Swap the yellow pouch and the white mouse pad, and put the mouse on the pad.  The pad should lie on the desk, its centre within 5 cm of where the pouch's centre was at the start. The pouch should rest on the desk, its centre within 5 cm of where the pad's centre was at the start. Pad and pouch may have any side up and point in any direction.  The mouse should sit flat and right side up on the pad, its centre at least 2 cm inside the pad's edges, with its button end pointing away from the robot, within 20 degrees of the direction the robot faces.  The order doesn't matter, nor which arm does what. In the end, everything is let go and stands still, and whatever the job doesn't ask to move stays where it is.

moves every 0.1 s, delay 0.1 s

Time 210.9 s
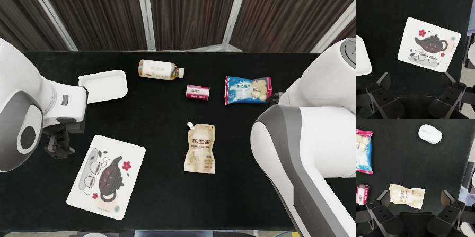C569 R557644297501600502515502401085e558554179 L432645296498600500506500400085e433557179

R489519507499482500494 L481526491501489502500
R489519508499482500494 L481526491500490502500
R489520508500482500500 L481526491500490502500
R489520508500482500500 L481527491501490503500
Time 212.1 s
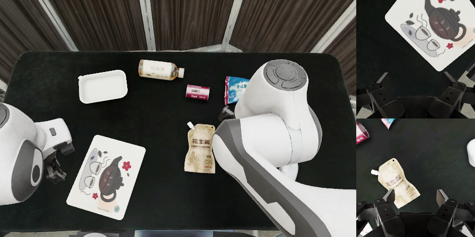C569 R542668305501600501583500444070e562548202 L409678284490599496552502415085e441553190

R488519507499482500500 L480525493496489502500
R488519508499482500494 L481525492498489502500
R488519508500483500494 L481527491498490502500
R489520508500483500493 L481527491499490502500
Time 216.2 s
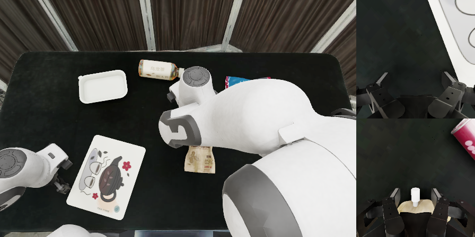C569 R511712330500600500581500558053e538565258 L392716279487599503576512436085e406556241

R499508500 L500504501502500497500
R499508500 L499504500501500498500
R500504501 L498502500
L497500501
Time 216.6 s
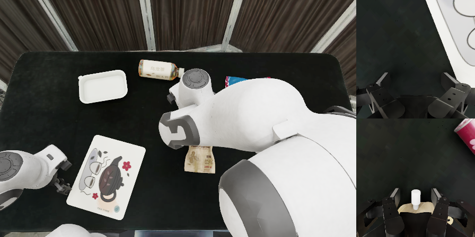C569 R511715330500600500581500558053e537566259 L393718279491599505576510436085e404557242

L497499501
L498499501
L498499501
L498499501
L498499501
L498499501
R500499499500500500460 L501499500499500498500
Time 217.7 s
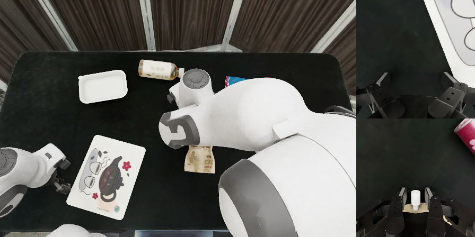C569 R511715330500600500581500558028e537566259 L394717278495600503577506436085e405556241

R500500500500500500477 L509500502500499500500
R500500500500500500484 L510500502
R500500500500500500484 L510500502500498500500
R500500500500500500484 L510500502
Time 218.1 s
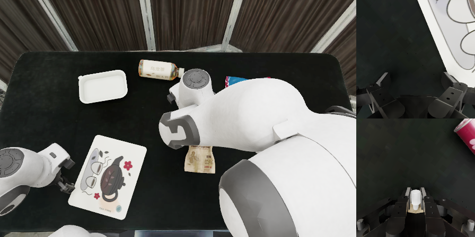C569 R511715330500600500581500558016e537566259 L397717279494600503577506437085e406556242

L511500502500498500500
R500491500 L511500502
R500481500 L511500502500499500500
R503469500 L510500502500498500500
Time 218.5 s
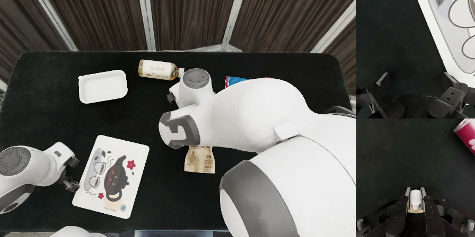C569 R511713330500600500581500558016e538565258 L401717280494600503579506439085e407556243

R507464500 L510500501
R507475500 L507500501
R517484500 L508499500499499500500
R525489500 L509499500500498500500
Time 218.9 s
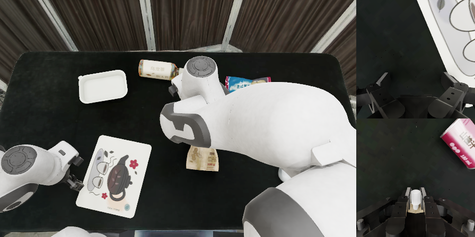C569 R513701330500600500582500558016e542559250 L404717280494600502580506441085e408556243

R536491501 L511499500500498500500
R537493501 L510500500
R534500500 L510500501500498500500
R534501500 L511500500
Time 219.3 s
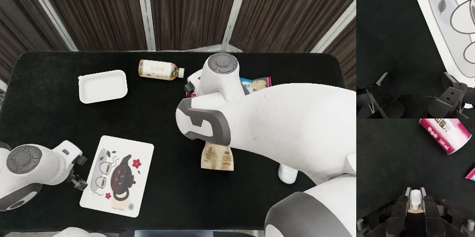C569 R526698330500600500582500558016e547557247 L407717280494600502582506443085e410556244

R532499501 L511500500500498500500
R500500500 L500500500500500500500
R500500500 L500500500500500500500
R497500500 L495500499
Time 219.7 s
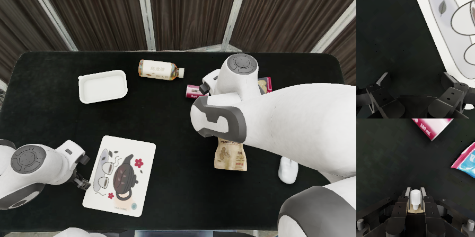C569 R534699330500600500581500558016e550556247 L409717281494600502582506444085e410556244

R512500502 L492500499
R505499502 L493501499
R496499500 L494501499
L497501499
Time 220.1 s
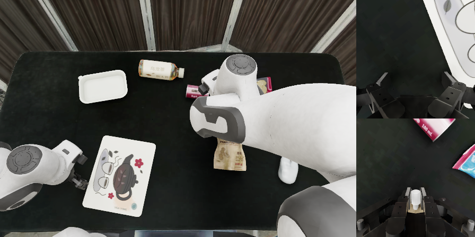C569 R535699330500600500581500558016e550556247 L407717281495600503583506445085e410556244

R504500501 L497501499
R502500500 L497500499
L497500499
L497501499
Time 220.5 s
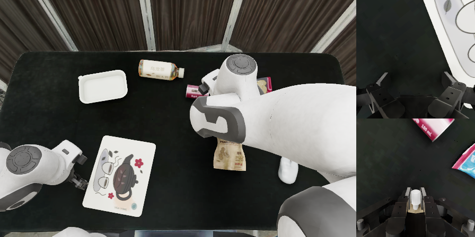C569 R535699330500600500582500558016e550556247 L407717281495600503583506444085e410556244

L497500499
L497500499
R510499500 L499501499
R520499500 L502501499498500502500
R527499501 L504501499
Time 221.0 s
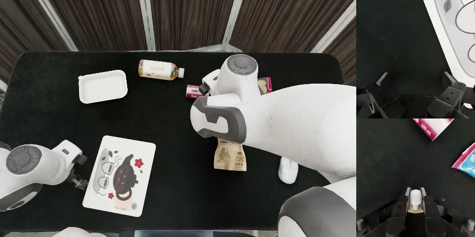C569 R537698330500600500582500558016e550556247 L407717281495600503583506445085e410556244

R523500501 L507500500
R510500500 L508499501
R502500500 L508499501501499500500
L510500502
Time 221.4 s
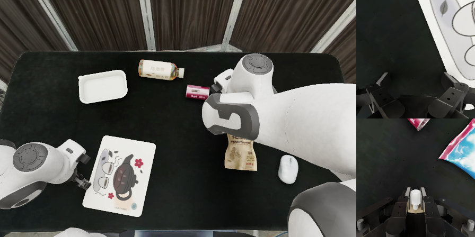C569 R545698330500600500581500558016e552556247 L409717281493600501583506445085e411555244

L511500502500499500500
L510500502
L510500501500498500500
L510500500
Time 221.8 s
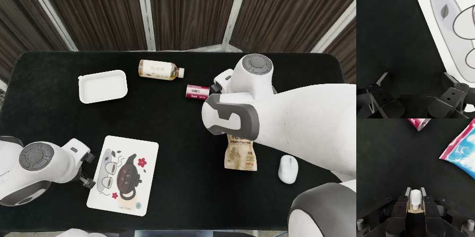C569 R545698330500600500581500558016e552556246 L413718281493600501584507446085e412555245

L511500500500499500500
L511500501500498500500
L510500500
L510500500
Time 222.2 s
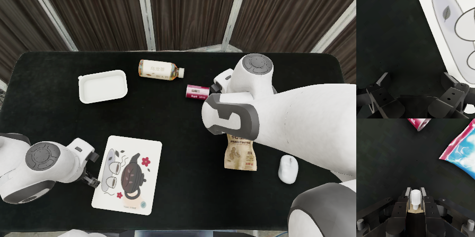C569 R545698330500600500581500558016e552556246 L416718282493600502585507448085e413555246

L510500499499498500500
L511500499
L511499499500498500500
L511499499
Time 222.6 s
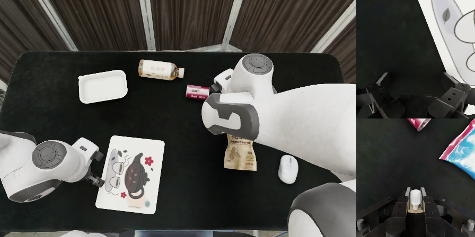C569 R545698330500600500581500558016e552556247 L420718282493600501586506450085e415555246

L510499499
L510500498500498500500
L510500498
L510500499500498500500
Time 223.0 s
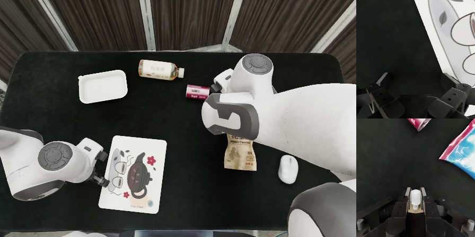C569 R545698331500600500581500558016e552556247 L423718281493600501588506452085e416555247

L510500499
L510500498500499500500
L510500498499498500500
L510500498
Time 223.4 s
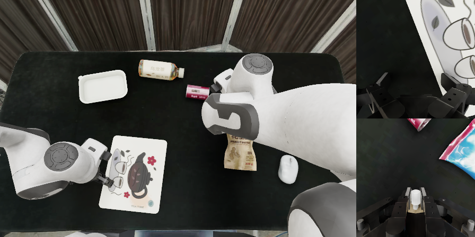C569 R545698331500600500581500558016e552556247 L427718281494600501589506454085e418555247

L510499498500498501500
L510499498
L510499498500499500500
L509500498500498500500
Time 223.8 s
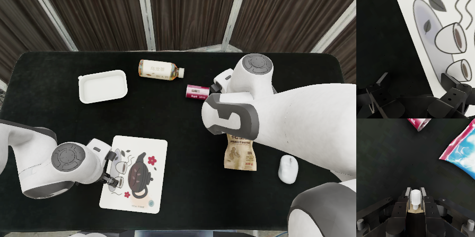C569 R545698331500600500581500558016e552556247 L431718281493600501590507456085e419555247

L509500498
L510500498500498500500
L511500498
L509500498500498500500
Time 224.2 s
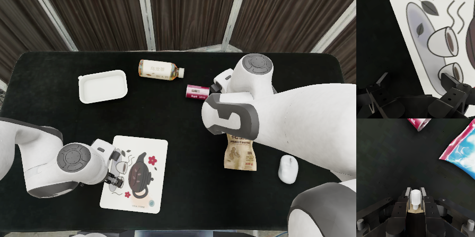C569 R545698331500600500581500558016e552556247 L434718280493600501591506459085e421555248

L510500498
L510500498500498500500
L510500498
L509500498499498500500
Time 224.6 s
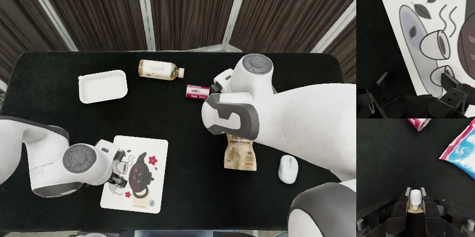C569 R545698331500600500581500558016e552556247 L438718280494600501592506461085e422555248

L509500498
L509500498500499501500
L508500498500498501500
L509500498
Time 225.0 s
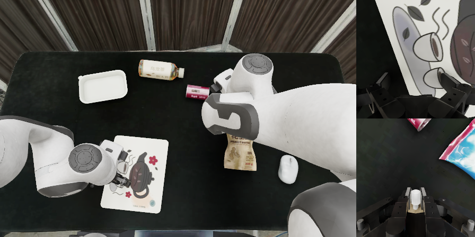C569 R545698331500600500581500558016e552556247 L441718279493600500593506464085e423555249

L509500498500498500500
L505500498
L505500498
L506500499
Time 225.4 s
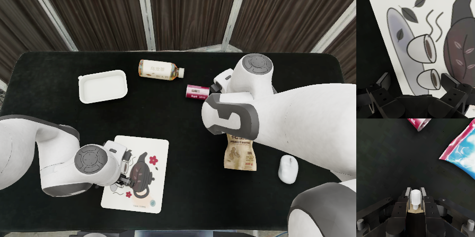C569 R545698331500600500581500558016e552556247 L443718279493600500594507466085e425555249

L506500499
L507500498500498500500
L507500498
L506500499
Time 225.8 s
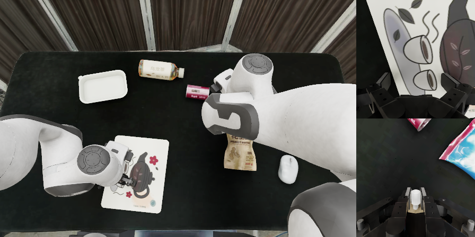C569 R545698331500600500581500558016e552556247 L445718278493600500594506467085e425555249

L504500499
hold
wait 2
L500491500
L500481500
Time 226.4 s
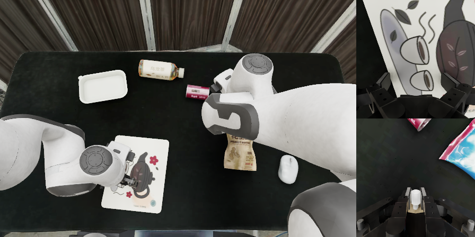C569 R545698331500600500581500558016e552556247 L447717278493600500594506467085e427554248

L488482503497502504500
L487491500497502504500e517492475
L493499501497501502500
hold
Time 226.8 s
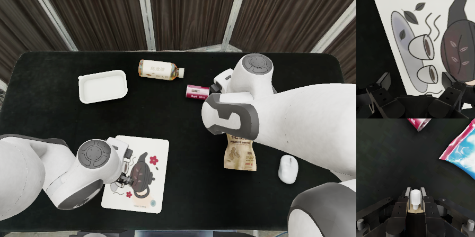C569 R545698331500600500581500558016e552556247 L444713279490599497594509466085e434550237

hold
hold
hold
L500490501494500502500
L500490501494500502500
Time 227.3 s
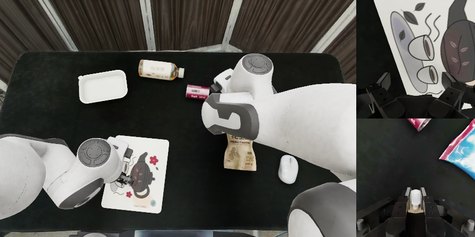C569 R545698331500600500581500558016e552556247 L444713279490599496594509466085e434550237

L501490501495500501500e515496479
L503494498
L499500498
L498501500
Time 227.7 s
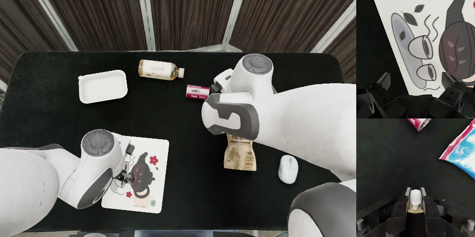C569 R545698331500600500581500558016e552556247 L444710279488599491593508465085e438549232

L499501500
hold
hold
hold
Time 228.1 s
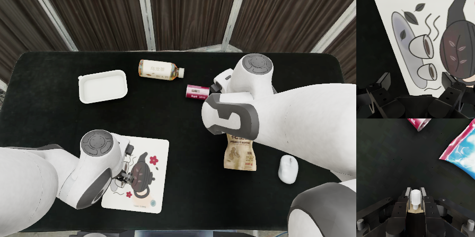C569 R545698331500600500581500558016e552556247 L444710279488599491593508465085e438549232

hold
L491500501501502500500
L482500504501504500500
L485500503
L495500499502501499500
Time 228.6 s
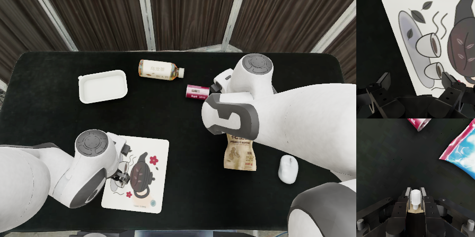C569 R545698331500600500581500558016e552556247 L440710280488599492592509463085e436549233

L491500501502503500500e484500501
L490498500503503499500e482500499
L476498501503504498500e475500498
L470498502504506497500e469500496
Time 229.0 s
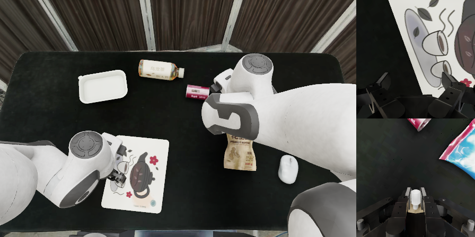C569 R545698331500600500581500558016e552556247 L437710280487599494591509460085e432549233

L463497503505508497500e470501494
L458499503506509497500e474501497
L458500502506509498500e481502502
L468501501505507499500
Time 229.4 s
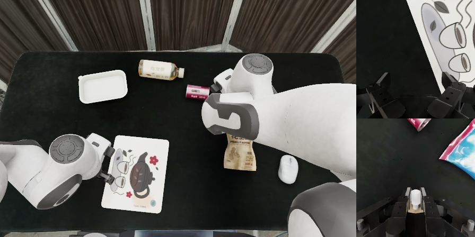C569 R545698331500600500581500558016e552556247 L427710282489599500588509454085e426550233

L486507501502503500500
L500511503
L501513502
L500507503
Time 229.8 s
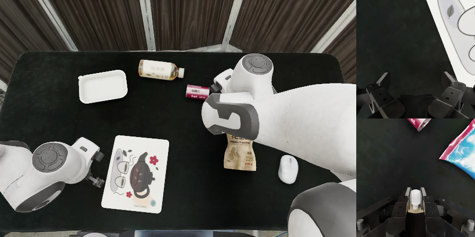C569 R545698331500600500581500558016e552556247 L420713281490599503586510450085e426551240

L500504502
L500505501
L500506501e517509522
L501506502e522511525
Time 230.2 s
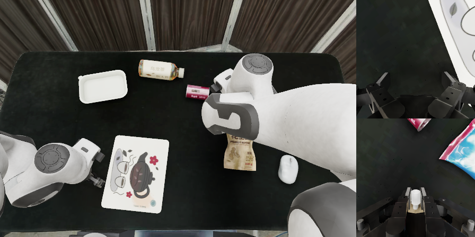C569 R545698331500600500581500558016e552556247 L420715281490599503586510450085e431554248

L501506503
L500505501
L499502502
L498500503
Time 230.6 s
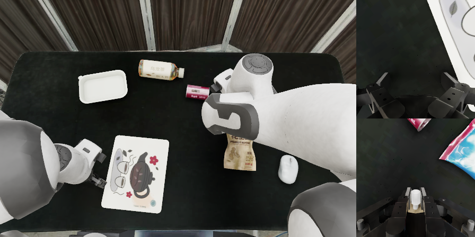C569 R545698331500600500581500558016e552556247 L421717281491600503586509450085e440558256

L498499503e493498499
L498499502e492499499
L499500502e493499500
Le495501502
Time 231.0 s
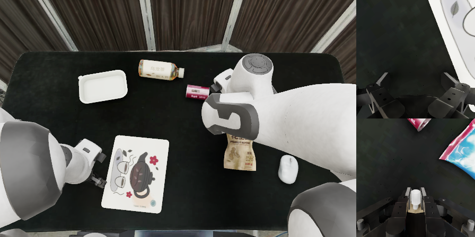C569 R545698331500600500581500558016e552556247 L420717282490599503586510450085e441558256

Le496501503
Le496501503
Le496501503
L501499501500501498500e480496496
L504499501498501496500e458491487
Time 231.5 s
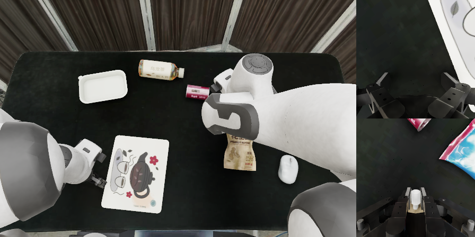C569 R545698331500600500581500558016e552556247 L421717282491600503586510450085e440558255

L506499500499500497500
L506498500e476494487
L512501500499500500500e494499497
L510501503
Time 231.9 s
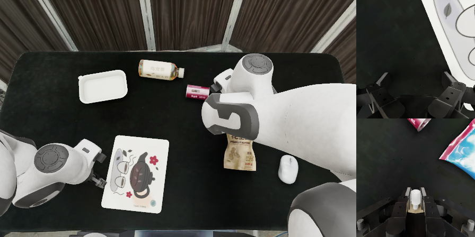C569 R545698331500600500581500558016e552556247 L423717281494600502586506450085e430555251

L509499502500498500500
L500500500500500500500
L500500500500500500500
L496500500
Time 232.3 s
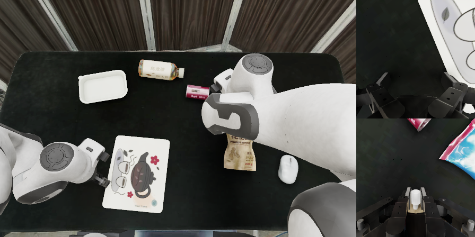C569 R545698331500600500581500558016e552556247 L424717281494600502587506450085e429555251

L497500500
L498501500
hold
hold
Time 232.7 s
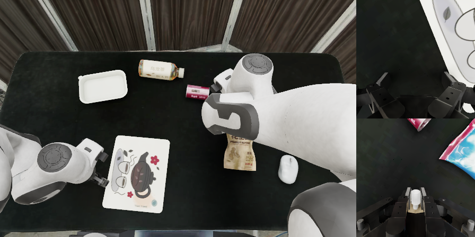C569 R545698331500600500581500558016e552556247 L424717281494600502587506451085e429555251

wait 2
L500501501
L501501501499500501500
L504501501
L506500501499499501500
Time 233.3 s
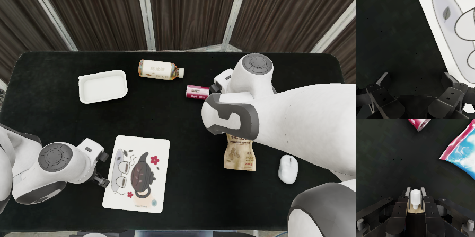C569 R545698331500600500581500558016e552556247 L424717281494600501587506451085e429555251

L508499502
L509499501500499500500
L510500500500498500500
L512500500
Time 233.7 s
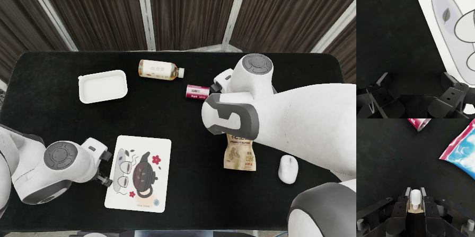C569 R545698331500600500581500558016e552556247 L426717282493600501588506452085e430555250

L512500500500498500500
L511499500
L510499500500498500500
L511499500
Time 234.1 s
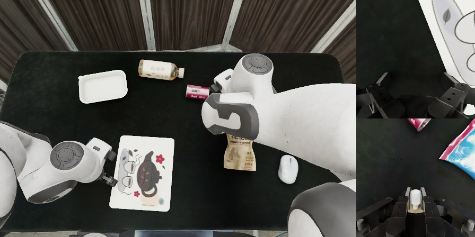C569 R545698331500600500581500558016e552556247 L430718281494600501589506454085e431555250

L512500499500498501500
L512500499
L511500499500498500500
L510499500
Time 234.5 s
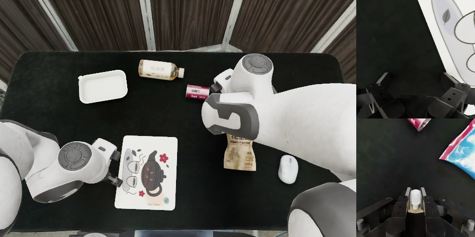C569 R545698331500600500581500558016e552556247 L434718281493600500590506457085e433555250

L510499499500498500500
L511499499
L510500499500498501500
L511500499
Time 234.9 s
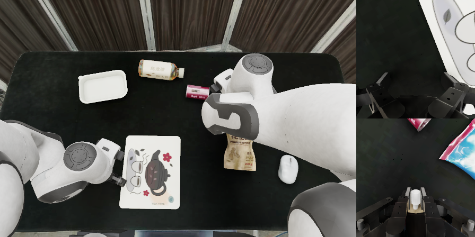C569 R545698331500600500581500558016e552556247 L438717280493600500591506459085e434554249

L510500498500498500500e499500500
L510500498e498500500
L508499499501498500500
L509499500
